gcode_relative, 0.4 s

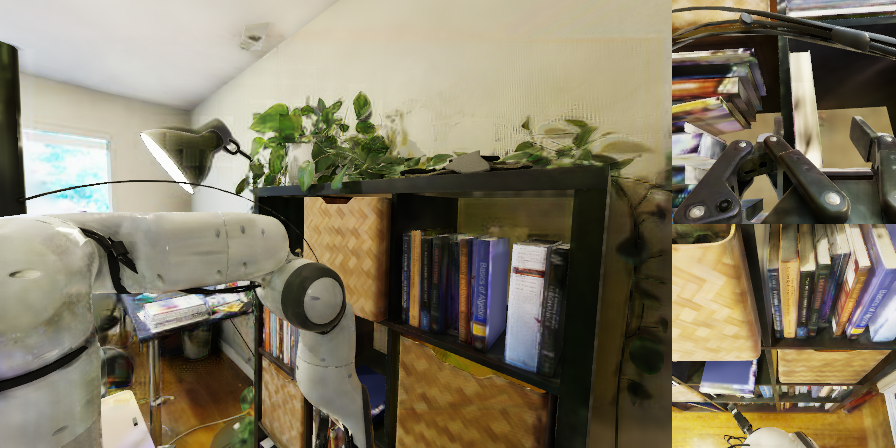R 526 64 19, 77 64 -2, 6 -4 100, 60. Camera 16 -450 653, 72 69 -7, 69 -73 2

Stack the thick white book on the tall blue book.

G91 G1 X-0.9 Y-34.5 Z103.0 A-2.0 B16.4 C-10.1 S67.6
